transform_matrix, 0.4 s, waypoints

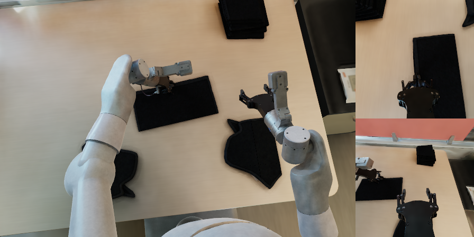R 461 -220 191, 80 10 -58, 14 -99 2, 71. L 577 44 32, 18 -44 -88, -98 -13 -13, 8. Camera 170 56 1032, 26 -3 -97, -10 -100 0
right matrix: 0.577 0.139 0.805 0.461 0.094 -0.990 0.104 -0.220 0.811 0.016 -0.584 0.191; gripper: 0.071
left matrix: 0.054 -0.983 0.177 0.577 -0.887 -0.128 -0.443 0.044 0.458 -0.133 -0.879 0.032; gripper: 0.008

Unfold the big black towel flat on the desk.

left matrix: 0.060 -0.985 0.162 0.551 -0.884 -0.128 -0.450 0.040 0.464 -0.116 -0.878 0.097; gripper: 0.000
